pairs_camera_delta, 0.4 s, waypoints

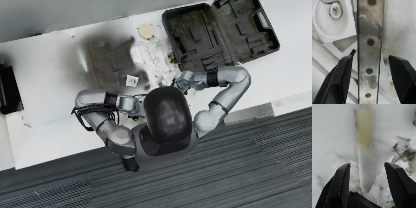R 90 -57 1016, -17 23 96, -85 -53 -2, 40. L -82 41 998, 7 24 97, -19 96 -22, 44. Camera 1023, 14 -17 -97

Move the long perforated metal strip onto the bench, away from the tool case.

R: position x=+12 y=-3 z=-20 rotation rx=-1.3 ry=+1.5 rz=+7.9 | L: position x=+0 y=-1 z=+5 rotation rx=+0.5 ry=+0.1 rz=-0.1 grip=-1
